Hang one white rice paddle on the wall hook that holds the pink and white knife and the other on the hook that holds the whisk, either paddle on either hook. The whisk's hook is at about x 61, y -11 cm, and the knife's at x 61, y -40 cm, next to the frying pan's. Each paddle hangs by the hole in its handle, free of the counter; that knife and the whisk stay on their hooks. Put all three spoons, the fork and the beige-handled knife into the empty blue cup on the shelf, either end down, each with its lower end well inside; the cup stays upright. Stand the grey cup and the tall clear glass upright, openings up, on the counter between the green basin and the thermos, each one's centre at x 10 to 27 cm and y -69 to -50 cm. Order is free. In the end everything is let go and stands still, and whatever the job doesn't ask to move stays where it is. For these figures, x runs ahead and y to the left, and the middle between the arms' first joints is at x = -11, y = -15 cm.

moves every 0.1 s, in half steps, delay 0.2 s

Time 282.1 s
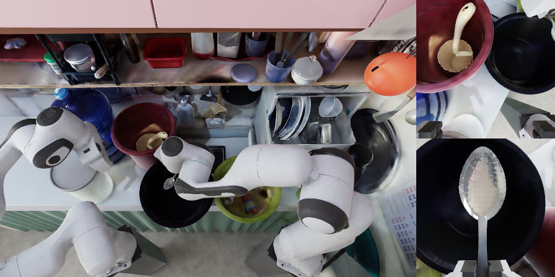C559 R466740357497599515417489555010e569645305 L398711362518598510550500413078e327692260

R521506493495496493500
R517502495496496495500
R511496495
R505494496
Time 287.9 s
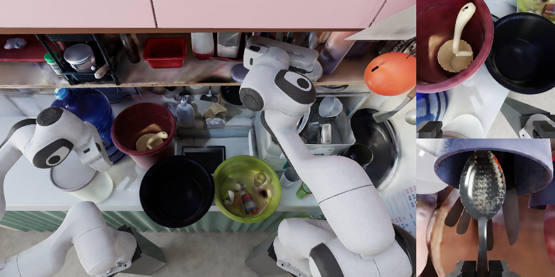C559 R557624416548508587412509547010e578646266 L398711362518598510550500413078e327692260

R489524505503494501500
R489518505503494501500
R489514505505494502500
R489510505505494502500
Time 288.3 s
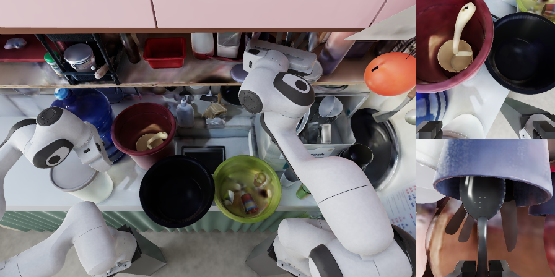C559 R557626416548509587412509547010e578646266 L398711362518598510550500413078e327692260

R490508507505494502500
R490508507505494502500
R490508507505494502500
R492508506503494501500
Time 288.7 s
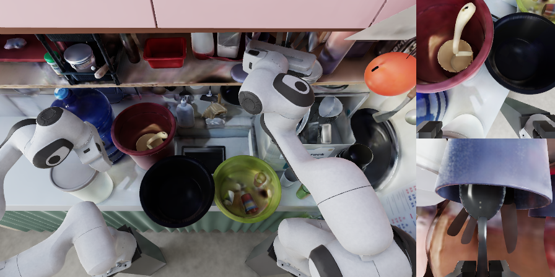C559 R557627416548508587412509547010e578646265 L398711362518598510550500413078e327692260

R493506505
R497504503
hold
R502498504
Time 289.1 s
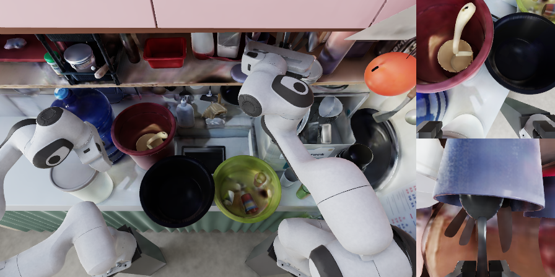C559 R556628416546507588411508546010e578646265 L398711362518598510550500413078e327692260

R502498504
R502498504
R500498504
hold
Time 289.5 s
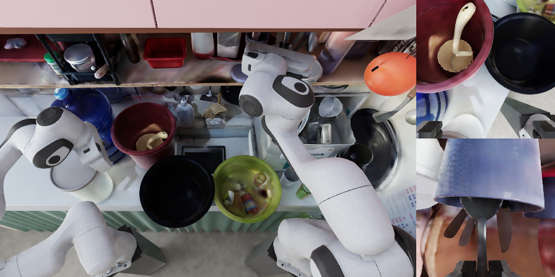C559 R556628416546507589411508545010e579646265 L398711362518598510550500413078e327692260

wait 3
R499498503500500500516
R499496503500500500516
R498496501500500500512
R498494501
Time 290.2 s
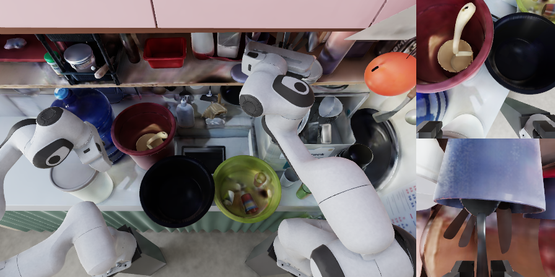C559 R556628417546507589411508545027e579646266 L398711362518598510550500413078e327692260

R499496498
hold
hold
hold
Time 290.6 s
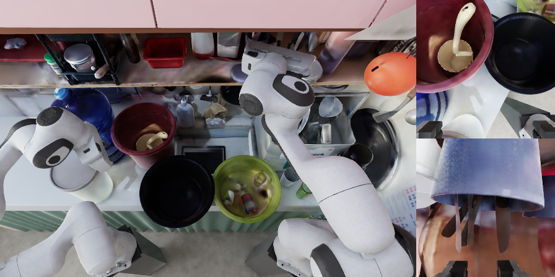C559 R556627417545507589411507545025e579646266 L398711362518598510550500413078e327692260

R488492472
R475482447
R467476427
R462476410498504501508
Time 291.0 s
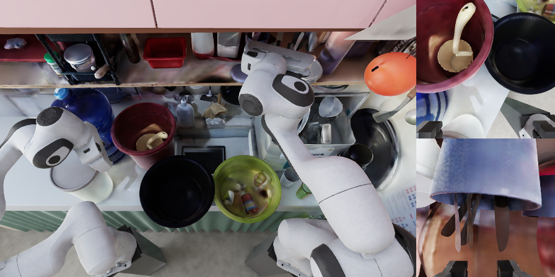C559 R554627416544507589410507544025e579646265 L398711362518598510550500413078e327692260

R458482401496506502508
R459492404494506502505
R454506407488506503521
R452520414484506504521
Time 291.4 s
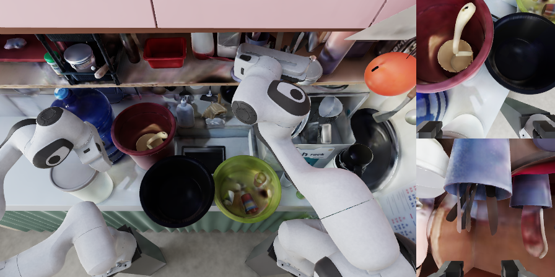C559 R547621405543507590410507543032e581648259 L398711362518598510550500413078e327692260

R454526422483506505512
R467524442486506504500
R473524453486506504525
R477522462486506504526
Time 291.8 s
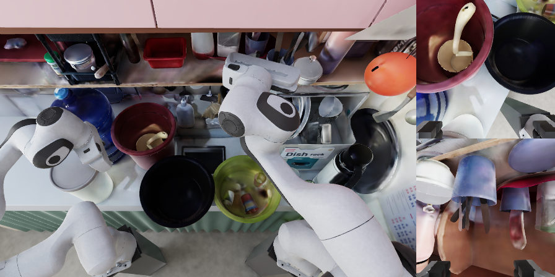C559 R538623394543513589410507543052e582650255 L398711362518598510550500413078e327692260

R478520464487506505515
R477518466487506505500
R480516469489504505500
R485514474490504502500
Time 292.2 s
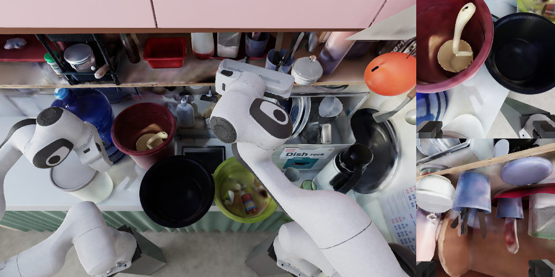C559 R535625390543518588410507543078e582650254 L398711362518598510550500413078e327692260

R488514477490504502500
R488514477490506502500
R486514478490506502500
R487514479490504502500
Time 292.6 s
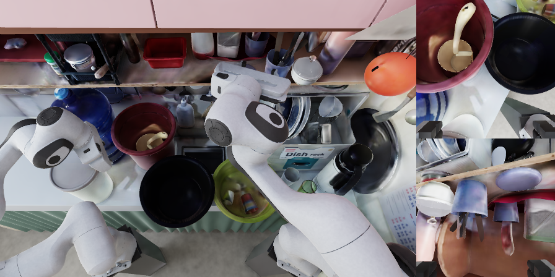C559 R532625388543520588410507543077e582650254 L398711362518598510550500413078e327692260

R491512484492504501500
R497512488494504501500
R499510492494504501500
R501512491494504501500
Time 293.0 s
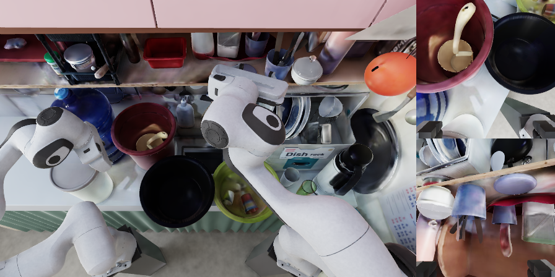C559 R531626386543522588410507543077e582650253 L398711362518598510550500413078e327692260

R501512491494504501500
R501512491494504501500
R499508492496504500500
R499504494
hold
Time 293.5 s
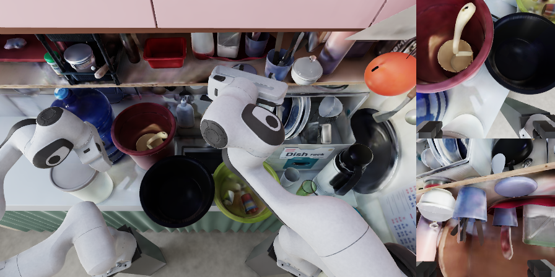C559 R531627386544524587410507544077e582650253 L398711362518598510550500413078e327692260

hold
hold
hold
hold
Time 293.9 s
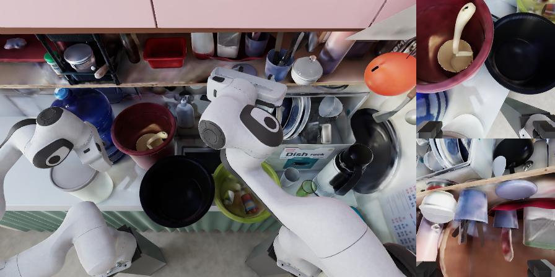C559 R530627385545524586411508544077e582650253 L398711362518598510550500413078e327692260

hold
hold
hold
hold
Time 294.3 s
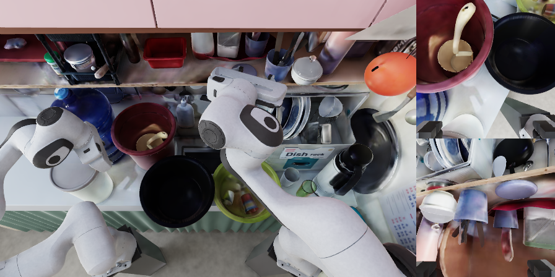C559 R530627385545524586411508544077e582650253 L398711362518598510550500413078e327692260

hold
hold
hold
hold
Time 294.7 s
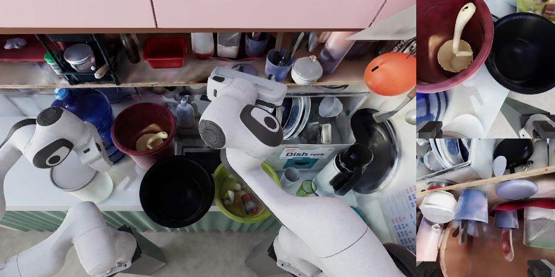C559 R531627385545524586411508544077e582650253 L398711362518598510550500413078e327692260

hold
hold
hold
hold
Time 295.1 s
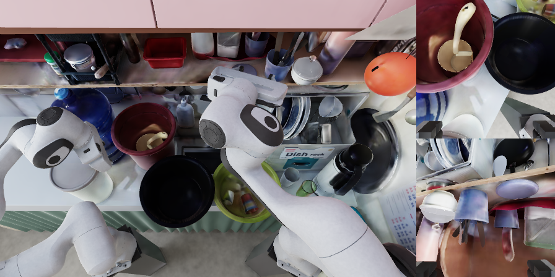C559 R531627385545524586411508544077e582650253 L398711362518598510550500413078e327692260

done
